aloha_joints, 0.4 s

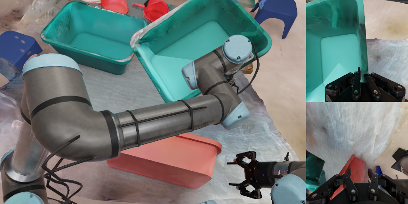R joints 39 -127 135 -80 -65 -165, 286 -276 196, 14 48 -87, -92 -26 -29, 63. L joints 37 -61 73 -124 -73 181, 636 -182 274, 45 -11 -88, -70 -65 -28, 7. Camera -6 1 956, 55 6 -84, 24 -97 9
[0.643, -1.072, 1.277, -2.160, -1.266, 3.154, 0.08, 0.683, -2.214, 2.360, -1.401, -1.142, -2.874, 0.72]

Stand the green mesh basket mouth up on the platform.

[0.662, -1.086, 1.285, -1.941, -1.401, 3.629, 0.00, 0.683, -2.214, 2.360, -1.401, -1.142, -2.874, 0.71]
